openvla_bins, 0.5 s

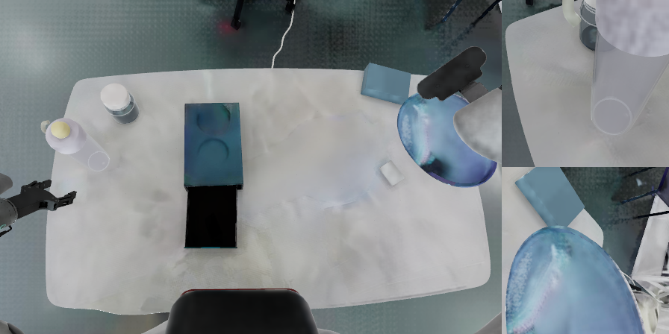R 465 -105 630, 53 -12 84, 67 -55 -50, 7. L -463 56 749, 18 -24 95, 92 39 -7, 64. Camera 853, 7 -29 -95

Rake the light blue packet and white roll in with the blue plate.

128 119 133 129 129 119 0 128 128 128 128 128 128 255
